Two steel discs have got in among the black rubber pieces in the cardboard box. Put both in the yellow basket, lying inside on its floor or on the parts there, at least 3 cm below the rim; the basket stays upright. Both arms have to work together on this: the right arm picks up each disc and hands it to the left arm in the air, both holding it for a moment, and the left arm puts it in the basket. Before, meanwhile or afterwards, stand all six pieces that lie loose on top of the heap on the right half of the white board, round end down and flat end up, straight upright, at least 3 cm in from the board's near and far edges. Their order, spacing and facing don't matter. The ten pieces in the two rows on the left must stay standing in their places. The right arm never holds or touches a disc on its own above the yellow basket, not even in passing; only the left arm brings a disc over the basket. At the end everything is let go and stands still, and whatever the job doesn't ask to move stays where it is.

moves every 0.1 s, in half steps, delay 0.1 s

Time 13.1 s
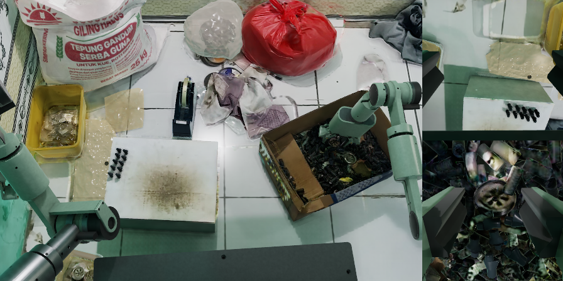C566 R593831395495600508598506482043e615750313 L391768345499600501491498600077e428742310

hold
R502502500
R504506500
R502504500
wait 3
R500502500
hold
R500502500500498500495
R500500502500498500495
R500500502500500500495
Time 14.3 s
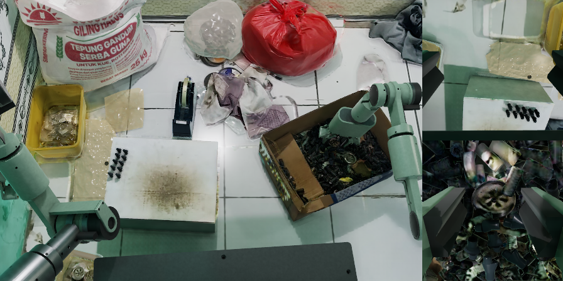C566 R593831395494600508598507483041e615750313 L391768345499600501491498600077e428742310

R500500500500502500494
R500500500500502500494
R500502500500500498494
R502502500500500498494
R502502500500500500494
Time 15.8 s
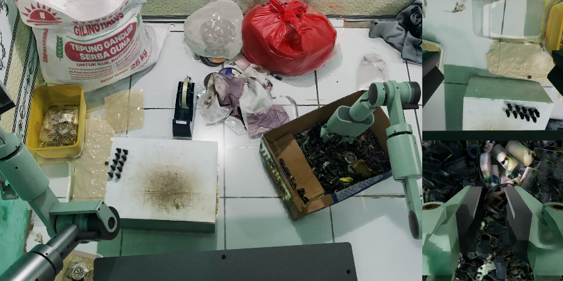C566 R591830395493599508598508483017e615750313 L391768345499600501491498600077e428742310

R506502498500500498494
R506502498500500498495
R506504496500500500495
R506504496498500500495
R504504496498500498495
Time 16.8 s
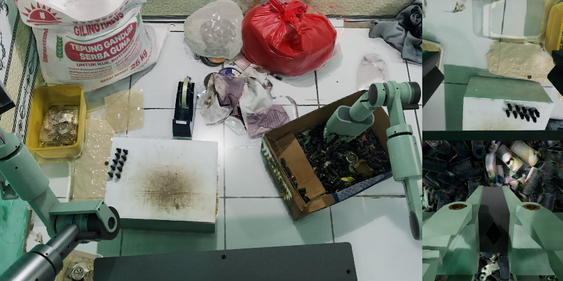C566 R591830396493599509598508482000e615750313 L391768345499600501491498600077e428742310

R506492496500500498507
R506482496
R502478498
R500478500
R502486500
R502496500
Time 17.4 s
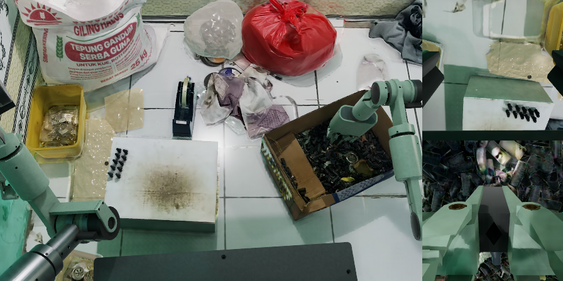C566 R593827394495600508598506483000e616751313 L391768345499600501491498600077e428742310

hold
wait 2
R498500500500500500540
R498500500500500500540
R500500500500500500540
R500500500500500500521
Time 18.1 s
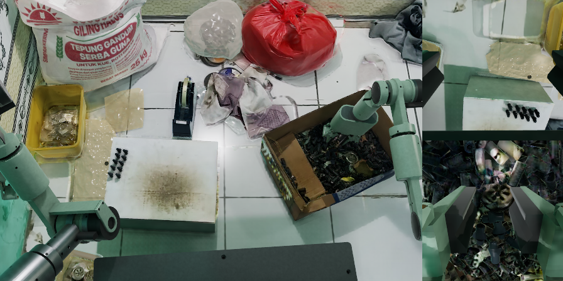C566 R593827394495600508598506483033e616751313 L391768345499600501491498600077e428742310

R502500498498500500508
hold
hold
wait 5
R500502502498492500495
R502506502494484498495
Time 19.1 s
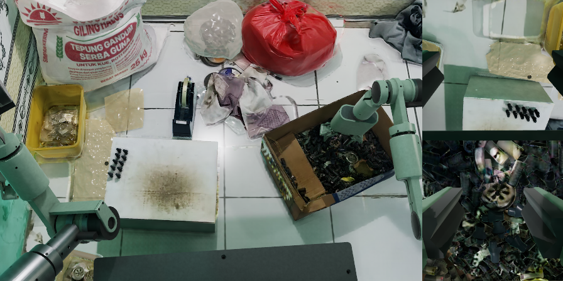C566 R593827394495600507598506484046e616750314 L391768345499600501491498600077e428742310

R504508502492478495495
R504506504492476495500
R502508504494484498500
R500510502496492500500
R500512500
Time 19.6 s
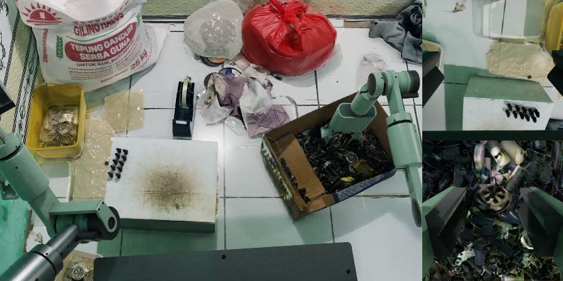C566 R594829394498600500600502500041e616746319 L391768345499600501491498600077e428742310

R500512502
R500506502
hold
hold
hold
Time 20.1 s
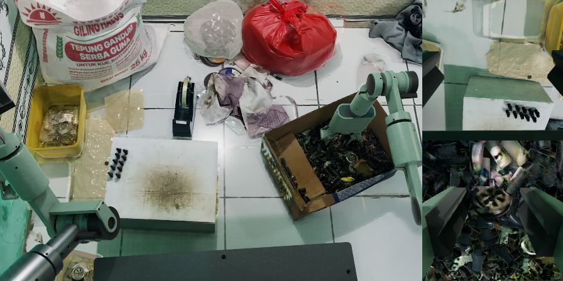C566 R594831394498600500600502501041e616746320 L391768345499600501491498600077e428742310

R498502500
R496504500
R498506500
R500508500
R500504500
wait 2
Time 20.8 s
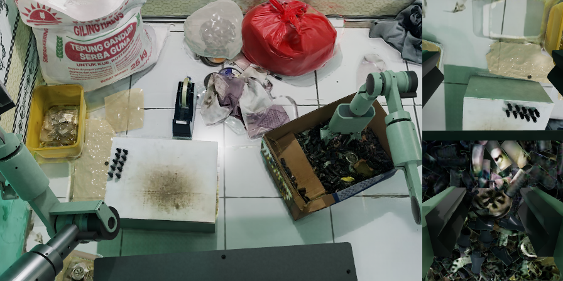C566 R594831395498600499600502502041e615746320 L391768345499600501491498600077e428742310

hold
R500504502
R500508502
R500506502
R500504502
R500504502
R500504502
R498504502
R500504502
R500504502
R500504502
R500504502
R500504502
R500504502
R498504502
R498504502
R500498502
R500492502
R500488502
R500484502
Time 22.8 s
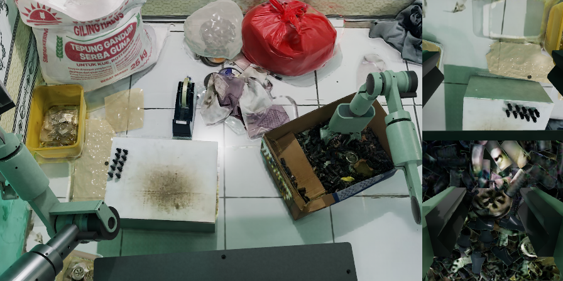C566 R594831395498600500600502501041e615746320 L391768345499600501491498600077e428742310

R500492500502500498495
R498498498502500498495
R500502496500500496494
R500502498500500496494
R498500498500500498495
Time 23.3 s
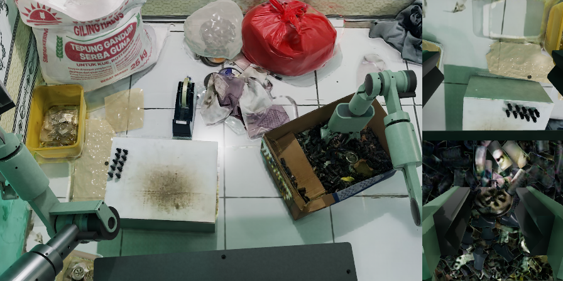C566 R594830395499600501600501501035e615746319 L391768345499600501491498600077e428742310

R498500500500502500494
R500500500500502500494
R500500500500500500495
R500500500500500500494
R500500500500500500494
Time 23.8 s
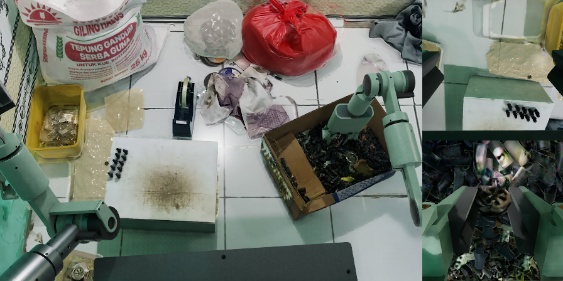C566 R593830395500600501600500501024e615746319 L391768345499600501491498600077e428742310

R500506500500500500495
R500510500500500500494
R500510498500500500494
R500510498500500500495
R500506502500500500495
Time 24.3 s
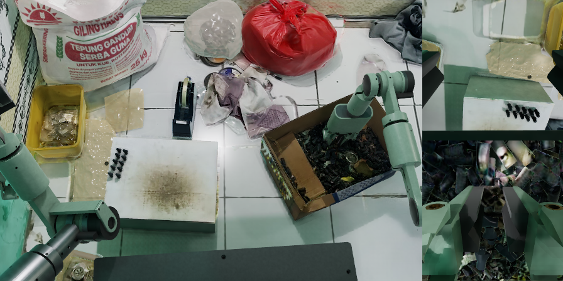C566 R593830394499600501600501501014e615746319 L391768345499600501491498600077e428742310

R506508496498502498495
R502500498500502500495
R507504490
R502500494
hold
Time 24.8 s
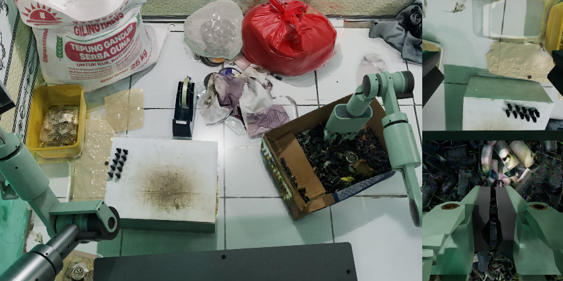C566 R593831395499600501600501501004e615746319 L391768345499600501491498600077e428742310

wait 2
R500502500
R500504500
R500504500
R500506500
R502504502
R506500502
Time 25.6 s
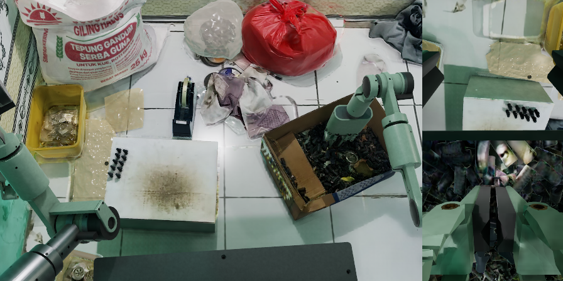C566 R593831394499600501600501501004e615746319 L391768345499600501491498600077e428742310

R506500502
R506500502
R508500503
R508500505
R506502502
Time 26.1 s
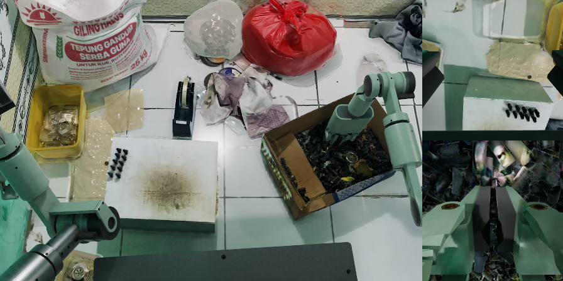C566 R594831394499600500600501501004e615746319 L391768345499600501491498600077e428742310

hold
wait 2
R502500502
R504500502
R508502503
R508502503
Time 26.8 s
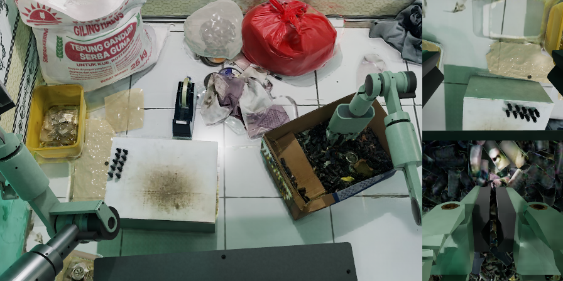C566 R595831395499600501600501501004e616746320 L391768345499600501491498600077e428742310

R506500502
R508502503
R506502502
hold
hold
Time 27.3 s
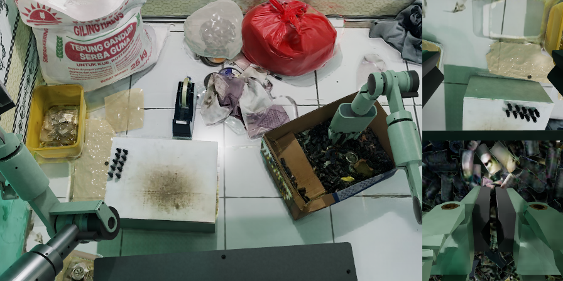C566 R596831396499600501600501501004e616746320 L391768345499600501491498600077e428742310

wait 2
R504502500
R506500502
R506500502
R504502500
hold
R502494500
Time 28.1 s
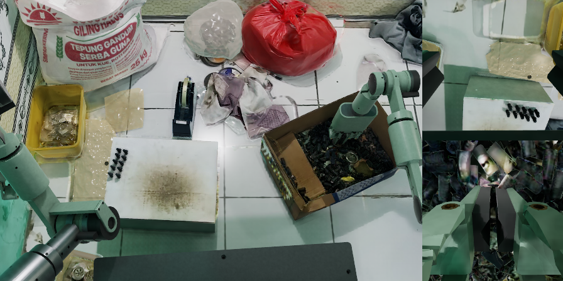C566 R596831396499600501600501501004e617745320 L391768345499600501491498600077e428742310

R502488500
R502486500
R500484500
R500490500500506500536
R500496500500510500536
R500498500500512500528
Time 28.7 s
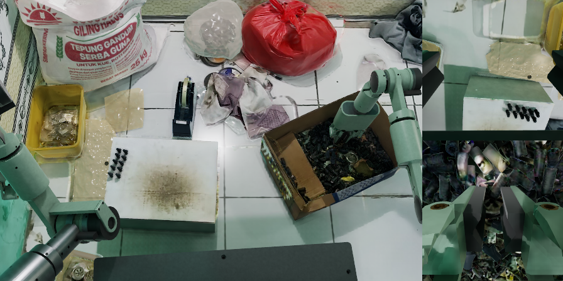C566 R597829396499600501600501498021e617745320 L391768345499600501491498600077e428742310

R500498500500512500509
R500500500500512500500
R500500500500512500500
R500500500500506500500
hold
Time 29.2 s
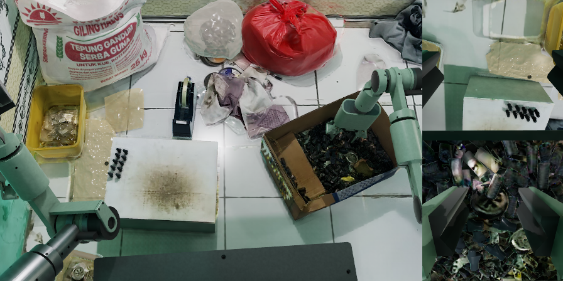C566 R598828396500600501599500487039e616745320 L391768345499600501491498600077e428742310

hold
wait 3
R496504494498502500500
R493508487498504498500
R495512492
R498514496
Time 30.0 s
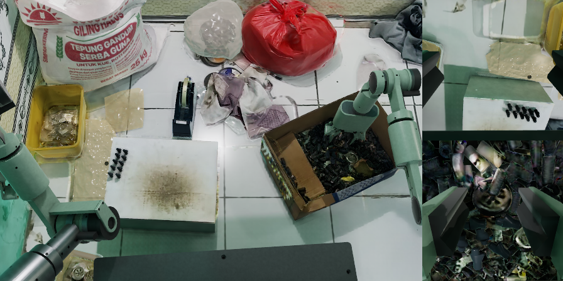C566 R597829395500600500599500486039e616746320 L391768345499600501491498600077e428742310

R500508498
hold
hold
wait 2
R500504500
R500508502
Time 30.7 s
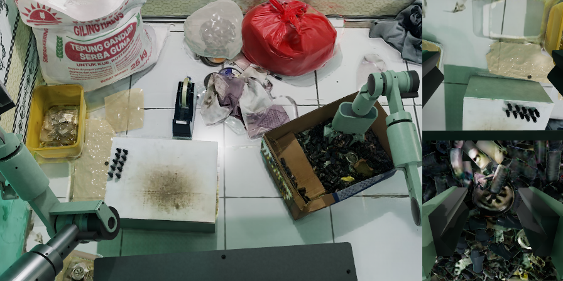C566 R597831395500600500599500485039e615746320 L391768345499600501491498600077e428742310

R500508502
R500508500
R500506500
R502504502
R500504502
R500506500
R500506500
R500504502
R500504502
R500504500
R500506500
R500504502
R500504502
R500506500
R500504502
R502496502
R500486500
R500486498492500501500
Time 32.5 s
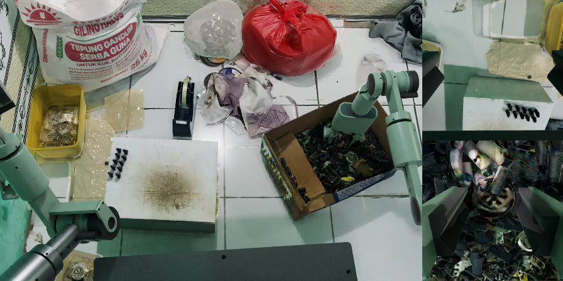C566 R597831395500600500599500486039e615745321 L391768345499600501491498600077e428742310

R500490496484498503500
R498490498474494504500
R498492496466492506500
R498490500470494504500
R498490504478496502500
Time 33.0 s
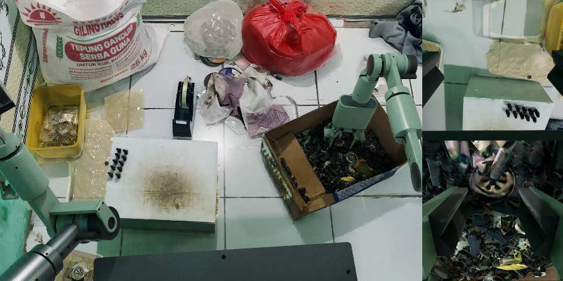C566 R597831392498597478600500490039e612731335 L391768345499600501491498600077e428742310

R500496506490498501500
R501500508
R500506504
hold
hold
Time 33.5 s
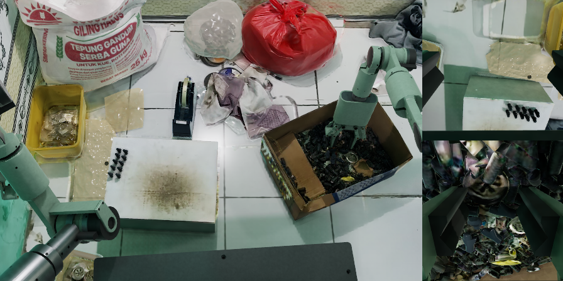C566 R598831392498596472600499491039e608713348 L391768345499600501491498600077e428742310

hold
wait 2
R498498502500500500500
R498496502
R494498504
R492500503e490508497
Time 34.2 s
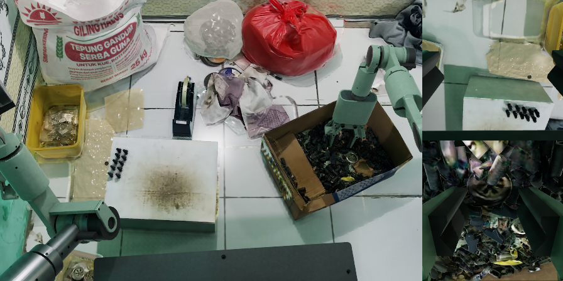C566 R597831393498596472600500491039e608712348 L391768345499600501491498600077e428742310

R496500502e492508497
hold
hold
hold
hold
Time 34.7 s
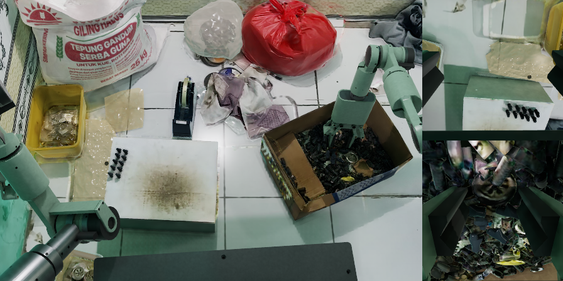C566 R596831393498596473600500491039e607713348 L391768345499600501491498600077e428742310

R500502500
R502506500
R500506502
R500506502
hold
hold
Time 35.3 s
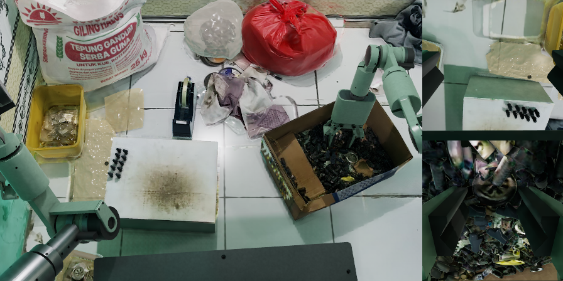C566 R596831393498596472600500492039e606713348 L391768345499600501491498600077e428742310

hold
hold
R500498502504500500500
R502494502508500499500
R502498498510500499500e565608434
R504504494510500501500e554596438
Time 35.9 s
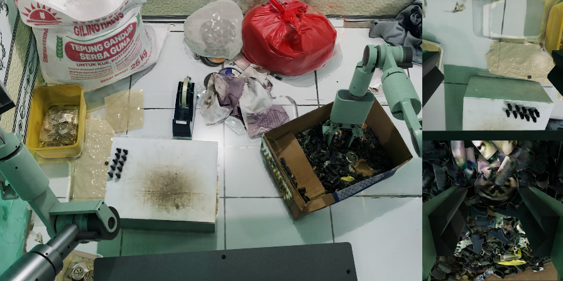C566 R596830394498597475600499491039e608716346 L391768345499600501491498600077e428742310

R507510480
R504504494
hold
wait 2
R502500496
R504502494498500500500
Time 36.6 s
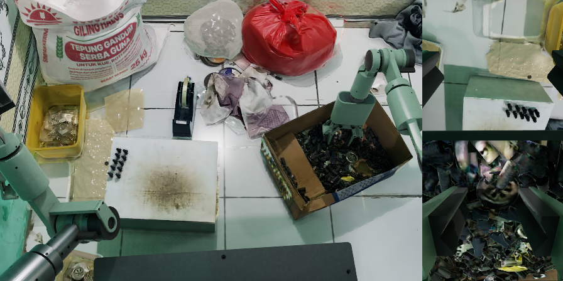C566 R596830394498598479600501492039e615728339 L391768345499600501491498600077e428742310

R504504494e500498502
R504504496
R504504496
hold
hold
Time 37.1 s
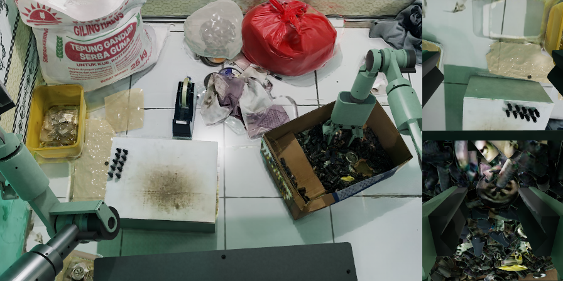C566 R596830394497598479600501492039e615728339 L391768345499600501491498600077e428742310

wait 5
R502496498
R502492496
R502496496
hold
hold
hold
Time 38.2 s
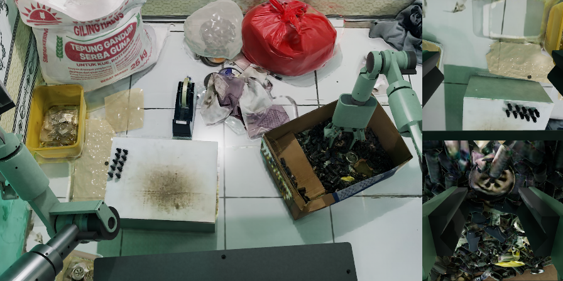C566 R597831391498597477600500492039e616729338 L391768345499600502491498600077e428742310

R500498504
R500500506
R500500506
R500500506
R500500504e491486509
Re493490508
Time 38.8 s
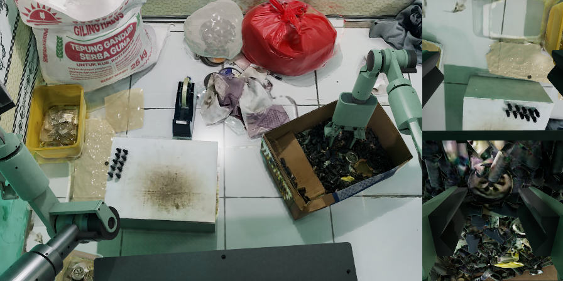C566 R597831392498597477600500491039e615727339 L391768345499600502491498600077e428742310

Re496492506
Re498492506
Re498492506
Re498492506
Re498492506
Re498492506
Re498492506
R496502502498498500500e491490507
R492502501e487486509
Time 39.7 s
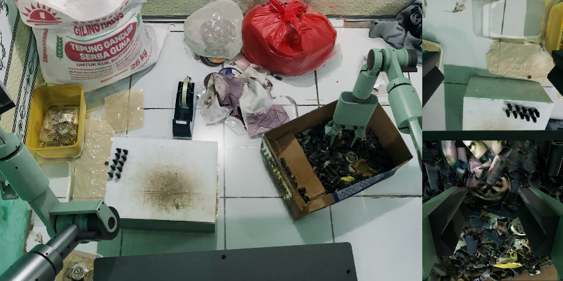C566 R598831392498597476600500492039e614726340 L391768345499600502491498600077e428742310

R492500503
R496504502
hold
hold
hold
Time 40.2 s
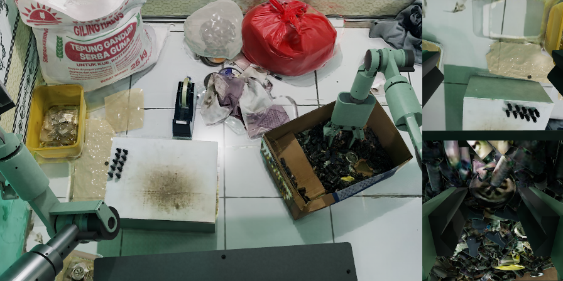C566 R597831393498597476600500492039e612724341 L391768345499600502491498600077e428742310

hold
R498502502
hold
hold
hold
R500500502500500500495
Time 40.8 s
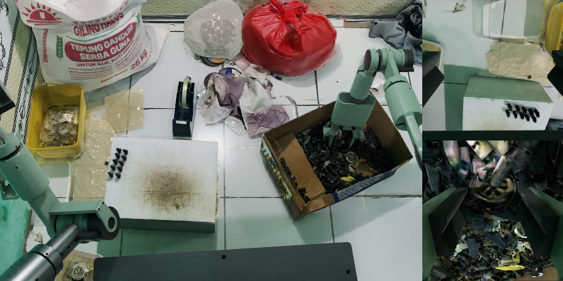C566 R597832393499597476600499492039e612724342 L391768345499600502491498600077e428742310

R500502500500500500495
R500500500500500500495e504506496
R500500500500500500494
R500500500500500500495
R502500500500500500495
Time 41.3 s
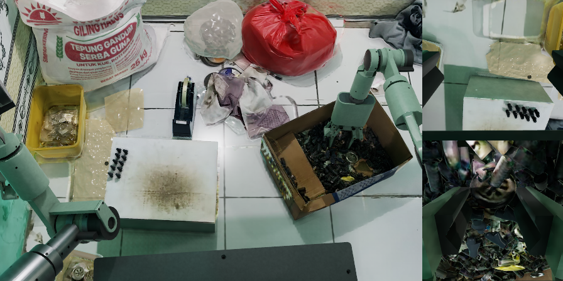C566 R597832393499597475600499492034e612723342 L391768345499600502491498600077e428742310

R500500500500500500507
hold
hold
hold
R500488500
R500476500
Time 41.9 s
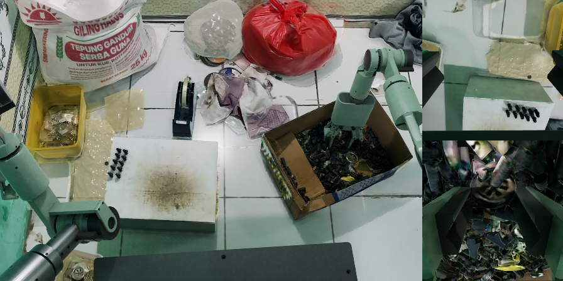C566 R596831393499597475600499492034e612724342 L391768345499600502491498600077e428742310

R500472498
R502470496
R502484498
hold
hold
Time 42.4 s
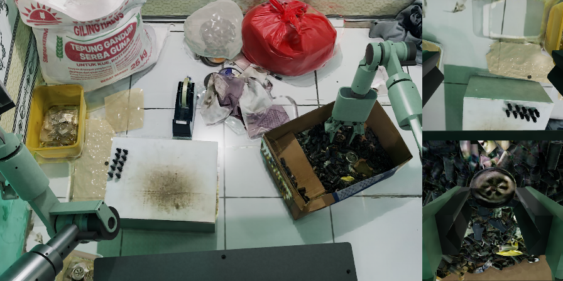C566 R596825393499597476600500493034e616726340 L391768345499600502491498600077e429741310

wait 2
R498472496 L523498510499500492475
R498444494 L549496521499500484475
R497416492 L578492535498502474480
R497394490 L597490543498502468500
R489384487502498506500 L609488548498504466506
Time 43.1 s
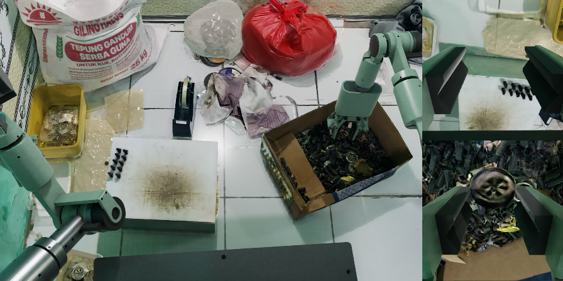C566 R595812392499597476600499493034e620728339 L403767350513599500491501600047e433736314

R483382487501498510500 L611488550496504464500
R465392480500496526500 L611488548496504464500
R447398476501492542500 L611488546499504462500
R444420474503490548500 L613488544501504460500
R440438474505488550500e510528473 L613488544501504460500
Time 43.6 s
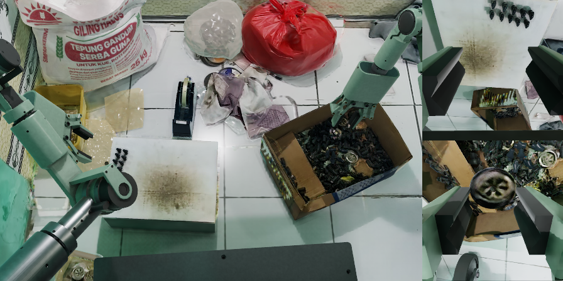C566 R585783387477594477597523497034e626728337 L432765362545589497495506600050e443726320

R438452474506490553500e502536466 L613488542501506460500
R436458474508492553500 L614488540503508458500e504498500
R438460474508492553500 L614488536505508456500e496512494
R438458476508492553500 L612492530505508454500
R433460477508494553500 L612492530507506454500
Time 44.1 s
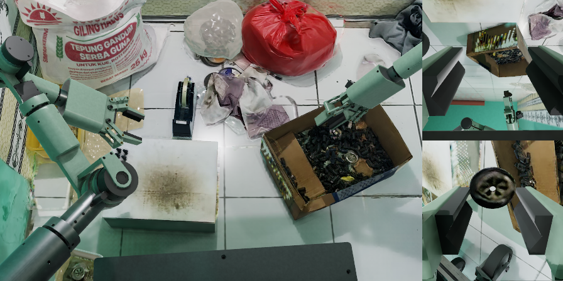C566 R569770380437575479575565509034e628737328 L463762373576565495504503600050e447723320

R429460479510494553500 L614490528509506453500
R423462481510496553500 L615490526509506451500e487532483
R419464484508498553500 L613490526509506451500e475544478
R402472493507498551500 L609496519511504453500
R390476502503500550500 L607494521511502453500
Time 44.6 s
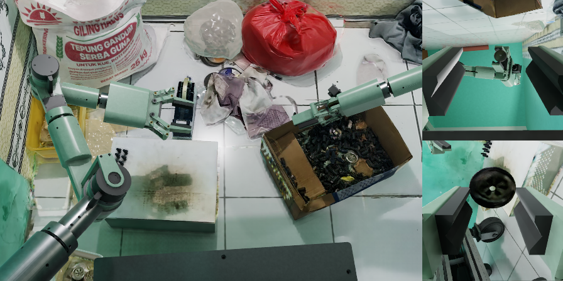C566 R549759376410539481535591521034e620745319 L493760380596526494508492599050e445728317

R387488512497500544500 L587494518509500461500
R388500522494500536500 L565496514506500468500
R408502522494500526500 L534498508503500484500
R429500517495500520500 L504500504
R463498510497500510500 Le488512493
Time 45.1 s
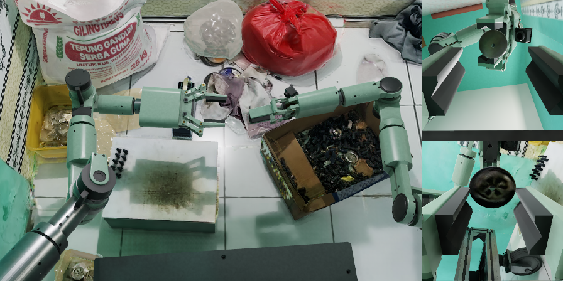C566 R523758380402507481504598518034e606745320 L510759383600500494506483598050e438732317

R492498503 Le490512493
hold
hold
hold
L522502500
L544504499
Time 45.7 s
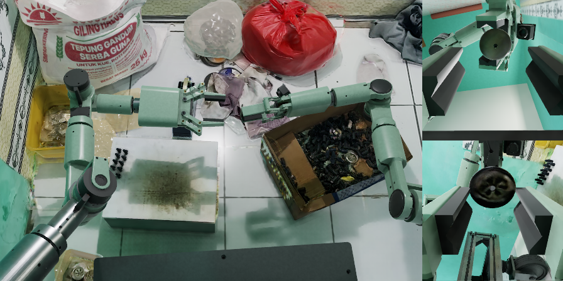C566 R519758381402504481501599517034e604744321 L510759384600500495505483598050e437733317

L544502499
L540500499e498506494
L522500500e492508495
L506500498
hold
